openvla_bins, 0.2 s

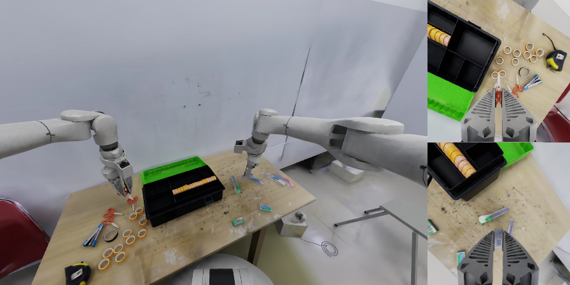R 180 164 846, -5 74 67, 25 -64 72, 23. L -390 223 699, -4 86 51, -59 39 -71, 16. Base. Camera 672, -1 -86 -50

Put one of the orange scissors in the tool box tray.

95 111 125 134 148 156 41 150 120 125 131 92 106 26 128 128 128
